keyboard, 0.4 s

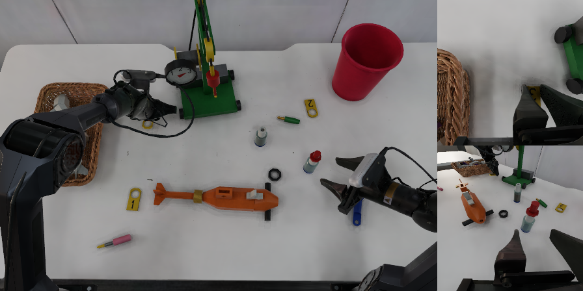R 264 787 297, -66 51 55, 64 -1 77, 62. L -203 820 490, -1 91 40, 100 3 -3, 27. Camera 853, -1 90 43, 100 2 0

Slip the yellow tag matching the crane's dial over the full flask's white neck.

L> d13 r3 s51 k4 e4 j2 x27
